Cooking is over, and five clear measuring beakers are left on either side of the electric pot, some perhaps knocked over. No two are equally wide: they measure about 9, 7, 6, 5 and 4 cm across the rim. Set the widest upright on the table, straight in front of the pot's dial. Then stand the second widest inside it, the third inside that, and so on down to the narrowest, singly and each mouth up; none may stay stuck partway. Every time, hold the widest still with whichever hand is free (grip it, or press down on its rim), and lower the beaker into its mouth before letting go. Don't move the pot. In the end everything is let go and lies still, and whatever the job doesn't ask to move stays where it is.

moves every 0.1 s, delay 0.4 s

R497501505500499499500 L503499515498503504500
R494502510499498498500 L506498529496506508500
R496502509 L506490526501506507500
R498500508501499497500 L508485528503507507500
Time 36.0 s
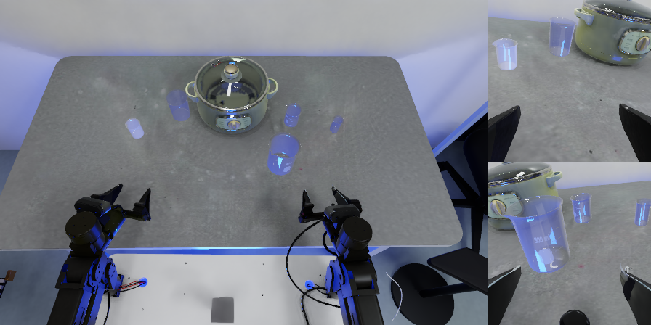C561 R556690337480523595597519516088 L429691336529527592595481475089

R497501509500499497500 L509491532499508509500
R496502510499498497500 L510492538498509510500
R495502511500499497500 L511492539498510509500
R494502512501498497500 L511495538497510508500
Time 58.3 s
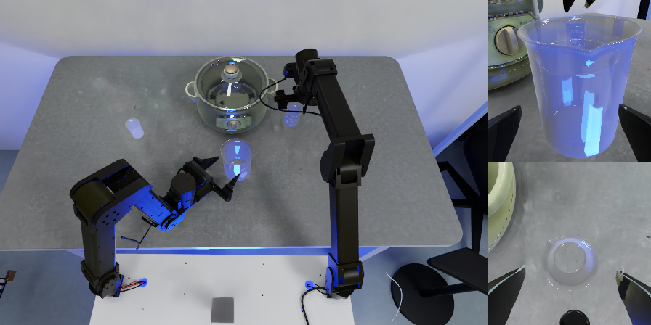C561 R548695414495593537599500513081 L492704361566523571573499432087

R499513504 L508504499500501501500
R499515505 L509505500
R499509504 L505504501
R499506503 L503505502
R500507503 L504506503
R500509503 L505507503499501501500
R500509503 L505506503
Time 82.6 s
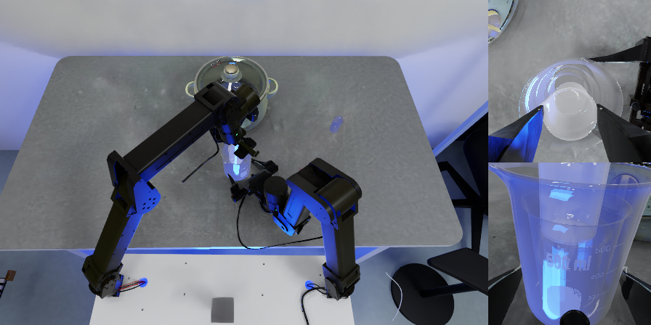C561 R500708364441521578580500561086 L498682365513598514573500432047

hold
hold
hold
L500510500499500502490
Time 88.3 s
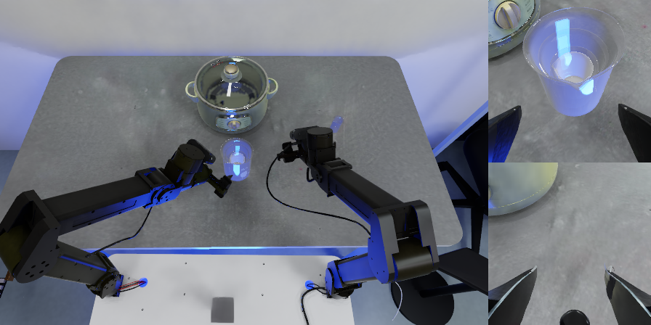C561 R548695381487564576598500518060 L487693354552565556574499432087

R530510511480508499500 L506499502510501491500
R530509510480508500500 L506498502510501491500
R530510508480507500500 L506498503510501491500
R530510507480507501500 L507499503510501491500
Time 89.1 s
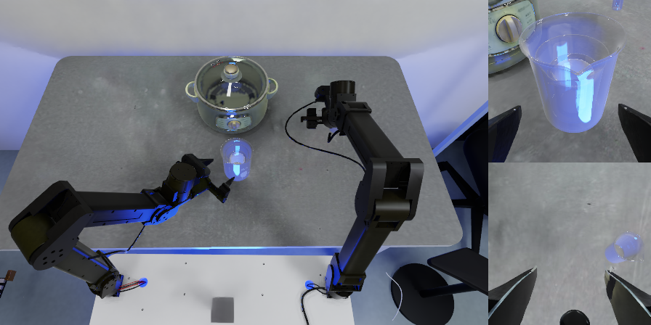C561 R572692401503585553600500496060 L489699356562542566573499432087

R513513494485503502500 L504497501505501495500
R510512493487503502500 L503497501505501495500
R508514491488502502500 L503499500504501496500
R506515490489502502500 L503500500504501496500
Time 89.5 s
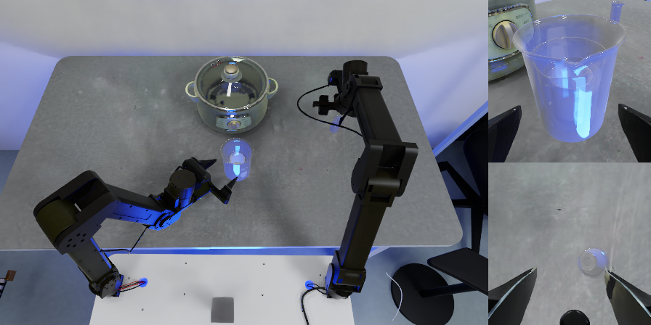C561 R581693407505591541599499490060 L491701357565533569573499432087

R505516490490502502500 L503500501504501497500
R504516491490501502500 L503499500503501497500
R504515491490501502500 L503499500503501497500
R504515490490501502500 L504499501504501497500
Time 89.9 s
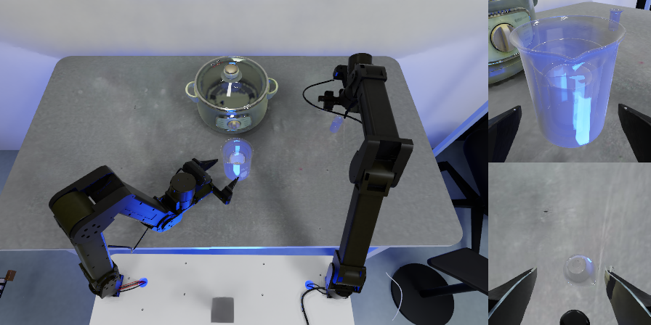C561 R584694409505593537599499487060 L492702358566529570573499432087

R502514489491501502500 L503497500503501497500
R500512488492501502500 L502495500503501498500
R499510487493500502500 L501494499
R499510487493500501500 L501496499
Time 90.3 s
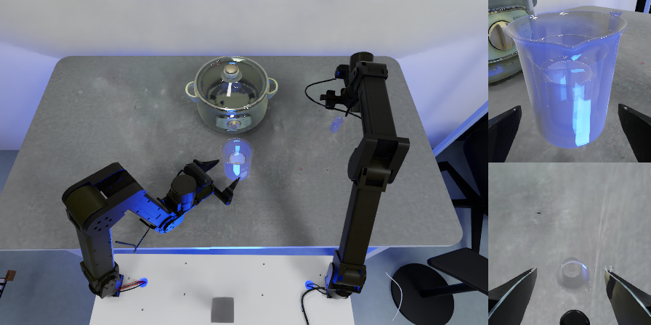C561 R586696410505594534599500486060 L492704358566526570573499431087

R499510487493500501500 L501496499
R499509488493500501500 L501496499
R500508490495500501500 L500497499
R500506494497500501500 L500498499
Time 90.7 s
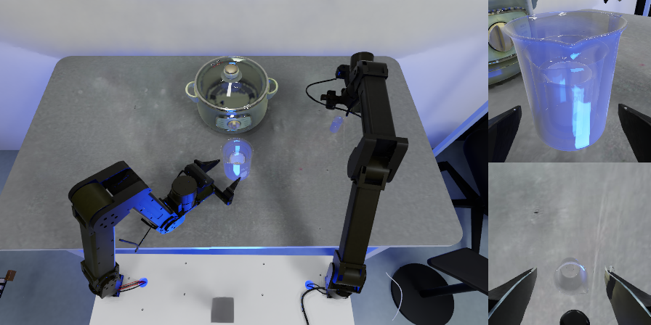C561 R586696410505594533599500486060 L493704359567525570573499431087

R500502497
hold
hold
hold
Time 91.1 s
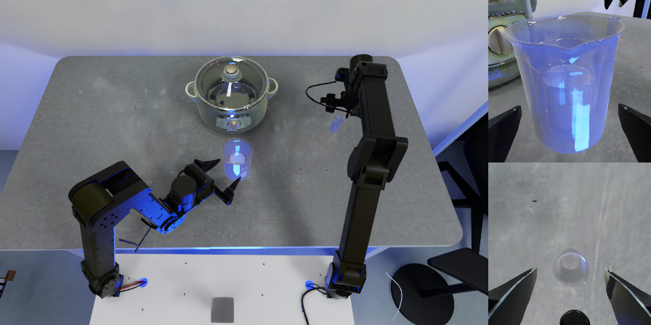C561 R586699407504596528599500486060 L493703359567523570572499431087

hold
R500507500 L503503503
R500512500 L506506507
R500515502 L507507508
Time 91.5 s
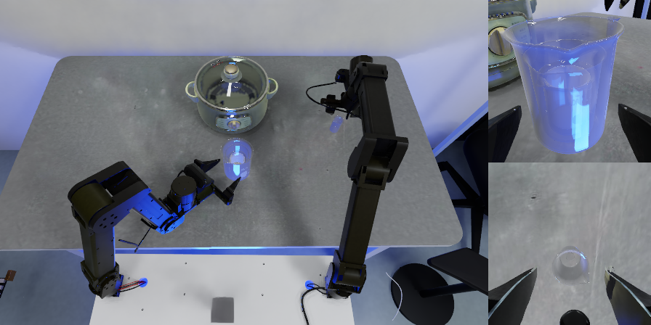C561 R586699407504596527599500486060 L493703359568523570572499431087

R501512503 L505506507
R501508503 L504505506
R500507502 L504505505
R500507502 L504504505
R500507502 L503504506
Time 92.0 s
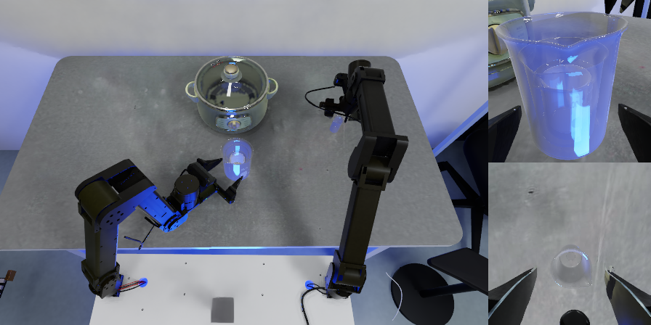C561 R586704407503596526599500486060 L495705361568523570572499430087

R500507502 L503505505
R501505502501500500468 L502504503499500500489
R500502502501500499468 L501503501499500500489
R500500502500500499480 L500503501499500500493
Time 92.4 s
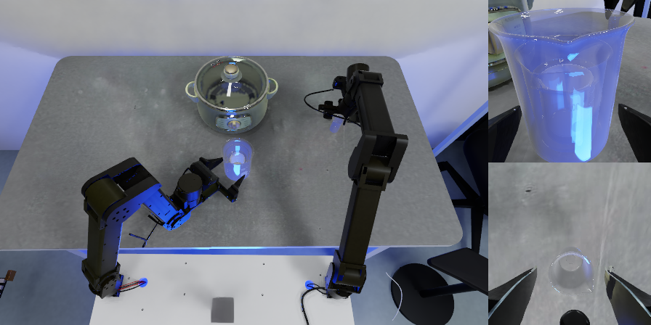C561 R586706407503596527599500486060 L497706362568523570572500431087

R500500501500500500491 L500502501499500500493
R500501501500500500491 L501502501499500500493
R500501500500500499491 L501502501
L500502500
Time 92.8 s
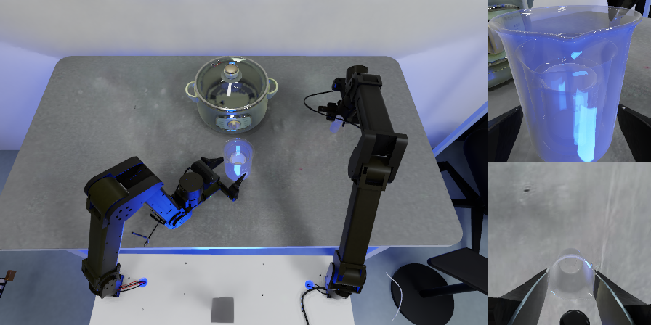C561 R586707407503596527599500486038 L497707363568523570572500431084

L500502500
L500502500
L500502500
L500502499
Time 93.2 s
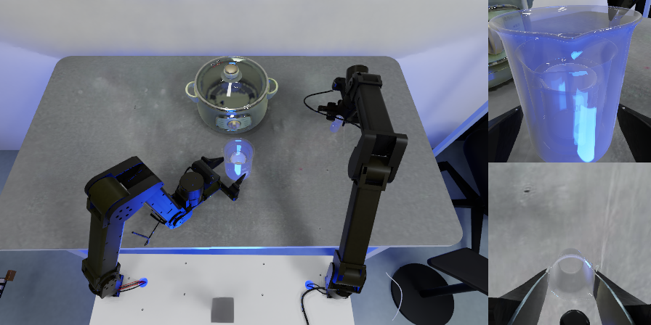C561 R586707407504596527599500486038 L497707363568523570572500431084

hold
L500502499
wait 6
R495486498
R490472496500498500490
R475464488500495501490
R463466481500492501490
R459477479500491501490
R463485481500492500490
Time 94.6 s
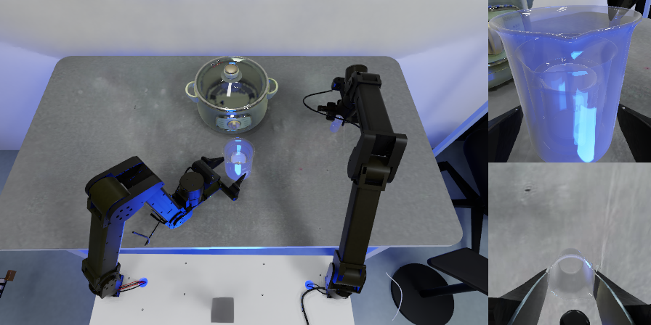C561 R584703407504596527599499487038 L497707363568522570572499431084

R468488483501493500490
R479491490502496500490
R479490491503495500490
R476490488504494500490
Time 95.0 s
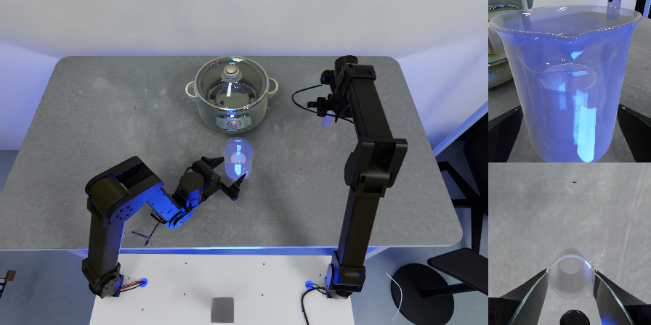C561 R569692398501596528600500498038 L497707363568522570572499431084

R468487484505492501490
R478489491504495501490
R479489491504495501490
R475489487504494501490
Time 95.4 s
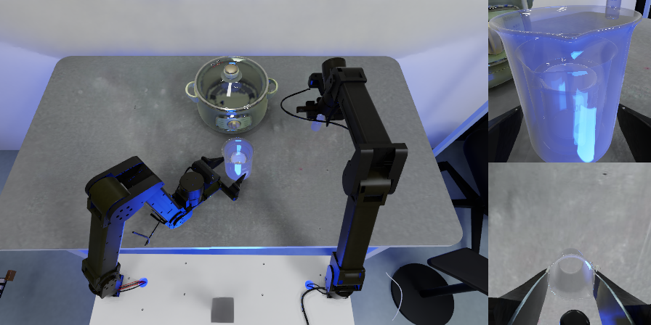C561 R559689393499595531600499506038 L497707363568522570572499431084

R467485484506492501490
R478489491505494501490
R479490491504494501490
R476489488503493501490
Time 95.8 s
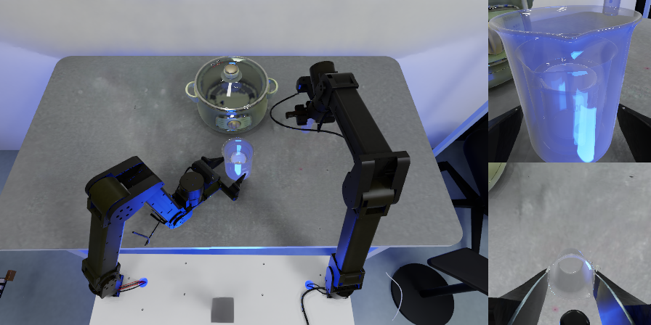C561 R551685389496594535599499514038 L497707363568522570572499431084

R467485484504491501490
R478489490503494501490
R478491490501494501490
R474490488500493500490
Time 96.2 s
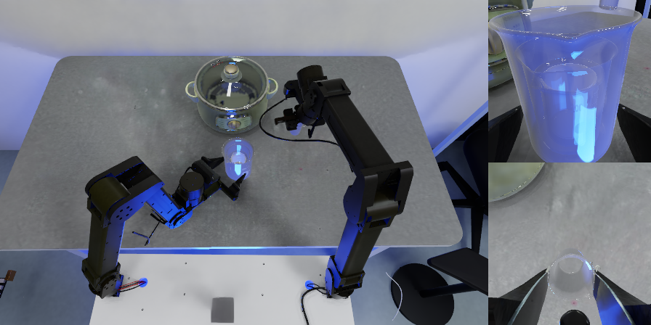C561 R540680383491591539597499524038 L497707363568522570572499431084

R466486484500490500490
R478488490500494500490
R479490490498494499490
R474491488496493498490
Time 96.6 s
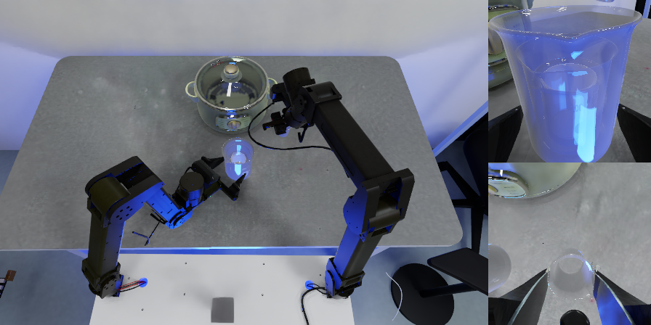C561 R531677379487591539595499532038 L497707363568522570572499431084

R466490484495491498490
R478494488496494499490
R479495488495494498490
R473495488494493497490
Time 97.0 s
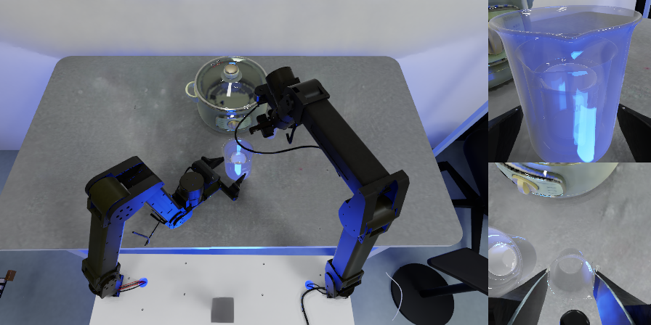C561 R521673374484592537591499542038 L497707363568522570572499431084

R467495485493491496490
R471500485492492495490
R475505486492493495490
R486517490494496496490
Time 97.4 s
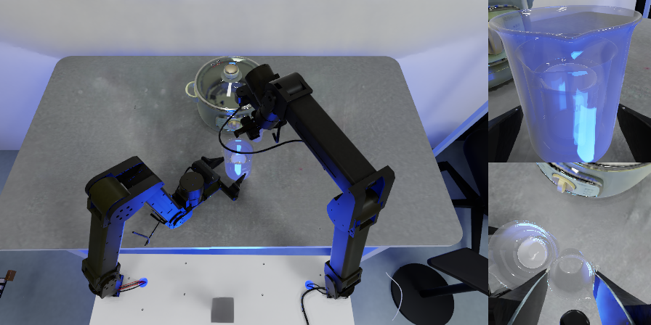C561 R509670370483594529585499553038 L497707363568522570572499431084

R495524495497499498490
R500518500
R498513503
R499512502
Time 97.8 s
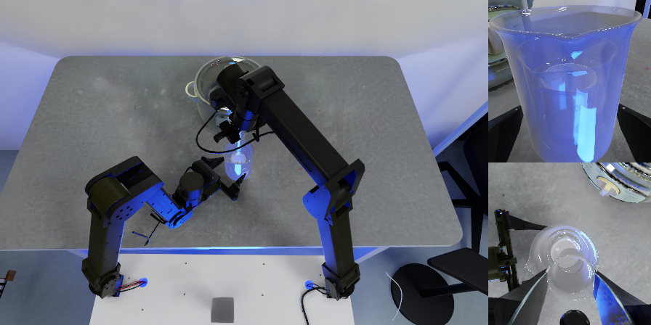C561 R500672365486597521580499560038 L497707363568522570572499431084

R499513502
R499511502
R499508502
R500507502
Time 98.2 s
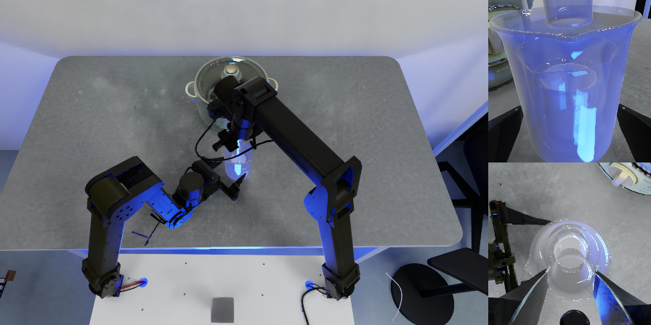C561 R500680364487597520580499560038 L497707363568522570572499431084

R500507501
R500507501
R500506502
R500504502
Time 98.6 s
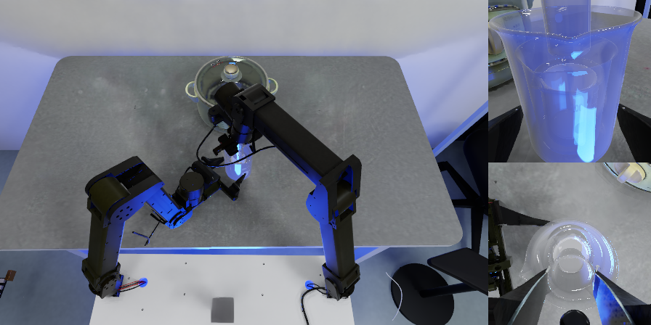C561 R500684365487597520580499560038 L497707363568522570572499431084

hold
hold
R501499501
hold
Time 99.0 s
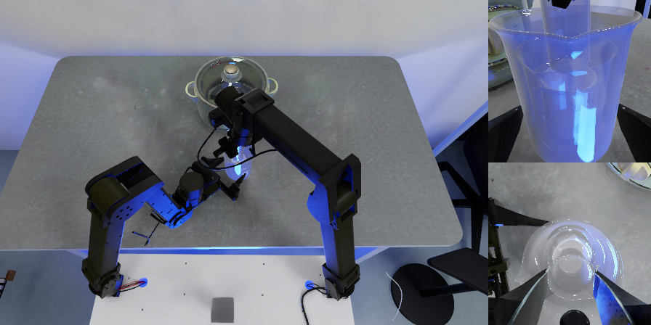C561 R500686365487597520580499560038 L497707363568522570572499431084

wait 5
R499509501497500498490
R499517502495500496490
R499520501494499496490
R500516499495499497490
R500512500496500498490
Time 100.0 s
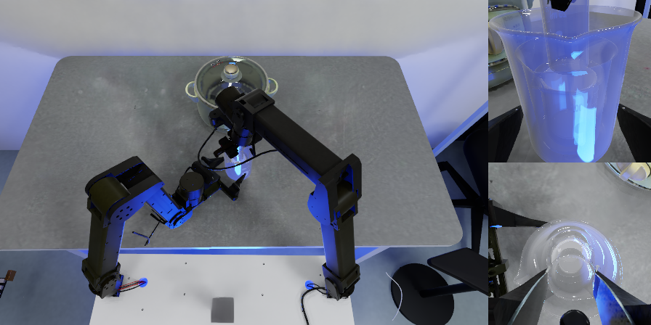C561 R500687365487597520581499559038 L497707363568522570572499431084

R499510500496500498490
R499509499496499498490
R499508499496499498490
R499508499497499499490
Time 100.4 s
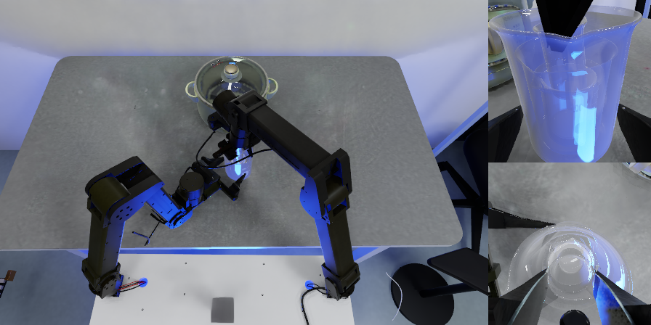C561 R500694366491599514581499559038 L497707363568522570572499431084

R499508499497500499490
R499506499
R499505499
R499502499
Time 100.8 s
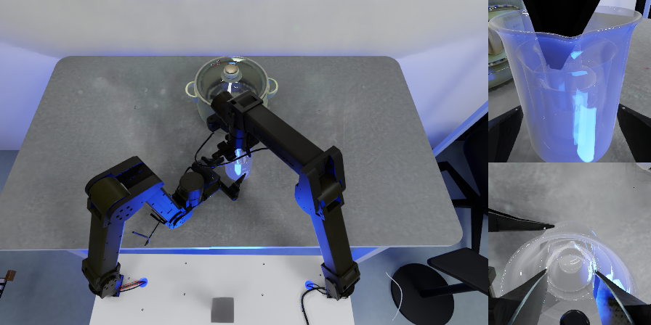C561 R500697366494599511581499559038 L497707363568522570572499431084

R499501499
hold
R499501499
hold
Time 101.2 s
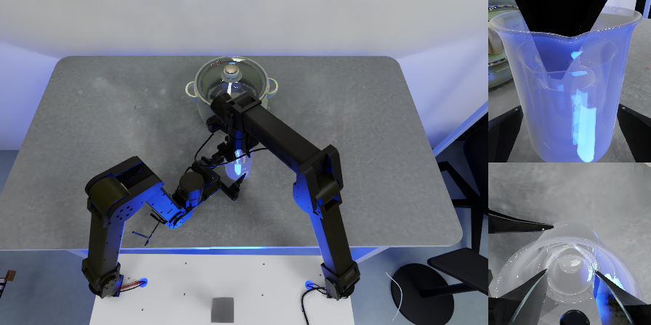C561 R500698366494599510581499559038 L497707363568522570572499431084

hold
hold
R500500499499500500514
R500500499499500500505
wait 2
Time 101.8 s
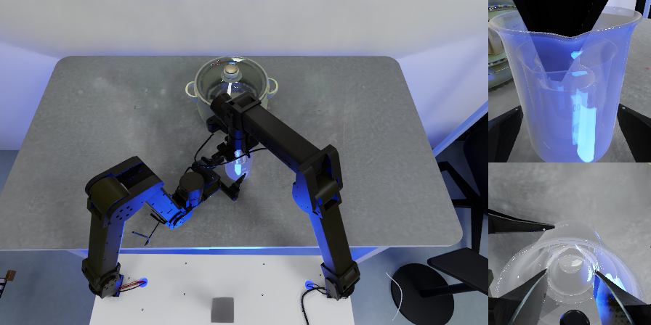C561 R500698366494599509581499559038 L497707363568522570572499431084

hold
hold
hold
R500487500
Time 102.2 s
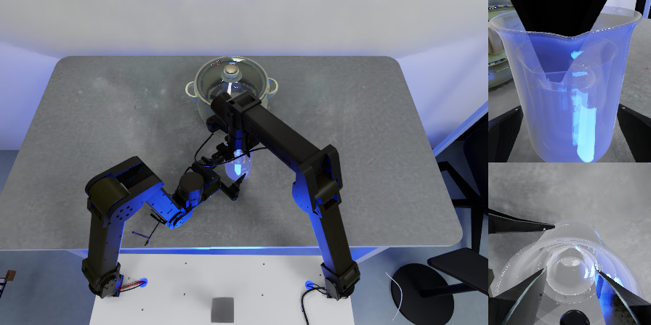C561 R500698366494599508581500559042 L497707363568522570572499431084

R499475500
R500469499
R502472497
R507478493501500500540 L499499500500500500514
R511481490503500501540 L499499500500500500505
R517483487506501504533 L493493493
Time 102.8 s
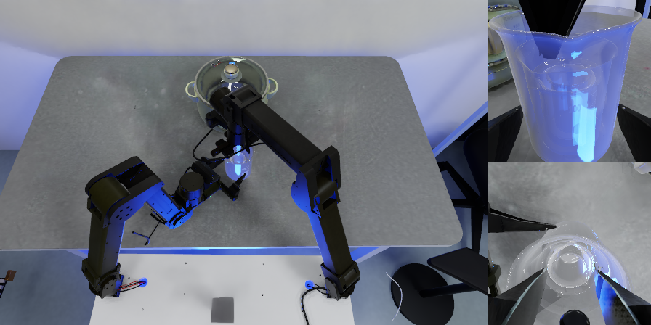C561 R499690367493599510581500559042 L497707363568522570572499431084

R522485486509502506514 L489478488504500497500
R526487485511504507500 L484473487503499498500
R527488485512504508500 L483473489501499500500
R517492492509503505500 L489480495
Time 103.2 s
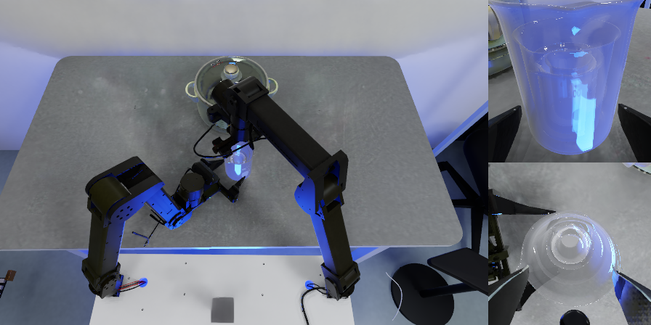C561 R503683362492599511581500559083 L496709361567527569572498431087

R512493496507502504500 L483488492498498503500
R512496495506502503500 L475490487496497504500
R515494493506502503500 L473488487496497504500
R509494498505502502500 L484491493498498503500
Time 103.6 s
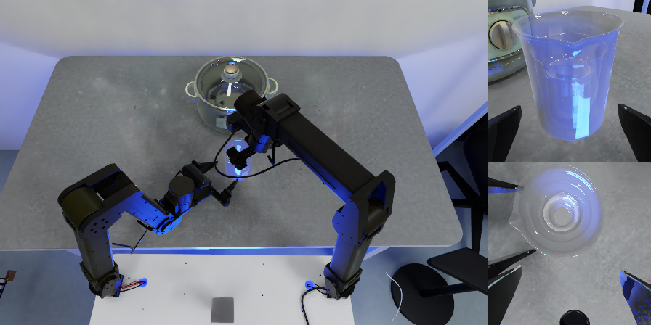C561 R513679355484596523583500556087 L489702356566529569572498431087

R505496501503501501500 L488492495499498502500
R504497501 L488490495499498502500
R505496500 L487488495
R504496500 L489490496500499501500
